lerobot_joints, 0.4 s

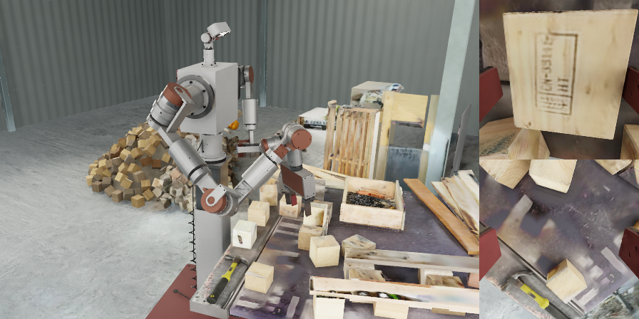R joints 145 -66 -111 -94 50 125 -11, 472 -320 265, 13 12 -98, 68 -73 0, 84. L joints -96 -104 154 -99 12 119 -57, 351 132 90, 13 17 -98, -2 -99 -17, 84. Torso joints 205. Base. Head 0 57. Camera 681 -1697 950, -29 89 -34, 95 31 0
{"right_j1.pos": 144.7, "right_j2.pos": -65.8, "right_j3.pos": -111.1, "right_j4.pos": -94.4, "right_j5.pos": 49.7, "right_j6.pos": 125.4, "right_j7.pos": -10.6, "right_grip.pos": 100, "left_j1.pos": -96.5, "left_j2.pos": -103.5, "left_j3.pos": 153.7, "left_j4.pos": -98.8, "left_j5.pos": 12.4, "left_j6.pos": 118.8, "left_j7.pos": -57.3, "left_grip.pos": 100, "t1.pos": 205.0, "forward.pos": 0.0, "left.pos": 0.0, "turn_left.pos": 0.0, "pan.pos": 0.0, "tilt.pos": 57.3}

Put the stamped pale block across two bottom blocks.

{"right_j1.pos": 144.7, "right_j2.pos": -65.8, "right_j3.pos": -111.1, "right_j4.pos": -94.4, "right_j5.pos": 49.7, "right_j6.pos": 125.4, "right_j7.pos": -10.6, "right_grip.pos": 100, "left_j1.pos": -95.9, "left_j2.pos": -102.2, "left_j3.pos": 152.8, "left_j4.pos": -101.0, "left_j5.pos": 11.8, "left_j6.pos": 118.0, "left_j7.pos": -56.7, "left_grip.pos": 100, "t1.pos": 205.0, "forward.pos": 0.0, "left.pos": 0.0, "turn_left.pos": 0.0, "pan.pos": 0.0, "tilt.pos": 57.2}
